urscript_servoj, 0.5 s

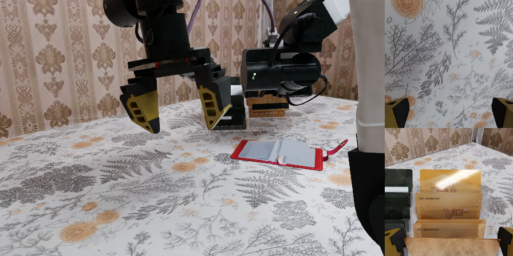R joints 50 130 93 -55 72 90, 389 -86 103, 72 -62 -31, -64 -76 3, 85. L joints -5 105 84 -78 4 61, 298 268 111, -17 -6 -98, -89 -42 18, 79. Camera -8 536 228, 69 -65 -30, -69 -73 0
servoj([0.8752, 2.2774, 1.6315, -0.9568, 1.2555, 1.5723]) # right
rq_move(25) # right
servoj([-0.0840, 1.8376, 1.4630, -1.3594, 0.0779, 1.0580]) # left
rq_move(41) # left

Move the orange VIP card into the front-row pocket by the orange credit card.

servoj([0.8756, 2.3017, 1.6162, -0.9154, 1.2499, 1.5751]) # right
rq_move(33) # right
rq_move(39) # left
